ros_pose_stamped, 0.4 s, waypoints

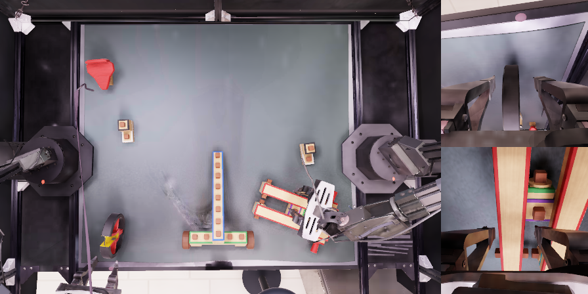R -120 -217 53, 9 24 -97, -94 34 0, 46. L -280 305 76, 49 -6 -87, 13 99 1, 48. Camera 0 -1 846, 4 -1 -100, -1 -100 1
right_pose: {position: {x: -0.1205, y: -0.2166, z: 0.0534}, orientation: {x: -0.570, y: 0.811, z: 0.073, w: 0.104}}
right_gripper: {position: 0.0465}
left_pose: {position: {x: -0.2798, y: 0.3048, z: 0.0764}, orientation: {x: 0.064, y: 0.965, z: -0.014, w: 0.253}}
left_gripper: {position: 0.0481}

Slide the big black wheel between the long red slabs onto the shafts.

right_pose: {position: {x: -0.1161, y: -0.2111, z: 0.0398}, orientation: {x: -0.563, y: 0.816, z: 0.074, w: 0.104}}
right_gripper: {position: 0.0475}
left_pose: {position: {x: -0.2670, y: 0.3026, z: 0.0615}, orientation: {x: 0.057, y: 0.964, z: -0.011, w: 0.260}}
left_gripper: {position: 0.0479}
